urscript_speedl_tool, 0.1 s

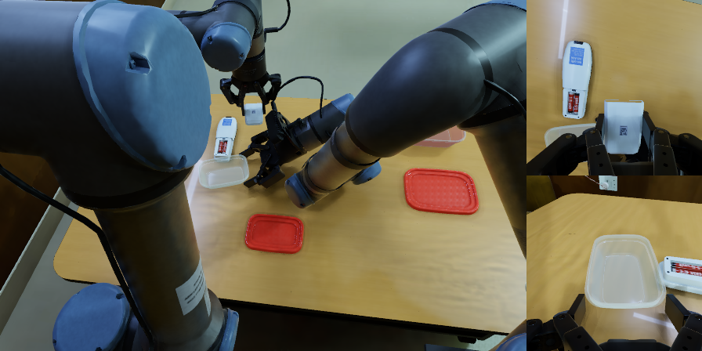R -100 746 563, -85 50 -14, -16 0 99, 88. L -65 629 661, 0 100 1, 100 0 7, 44. Camera 760, -5 81 59, 100 7 0

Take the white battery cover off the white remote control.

speedl(in_tool([-0.041, -0.007, -0.204, -0.03, 0.07, 0.16]), a=5) # right
rq_move(0) # right
speedl(in_tool([0.000, 0.000, 0.000, 0.00, 0.00, 0.00]), a=5) # left
rq_move(246) # left
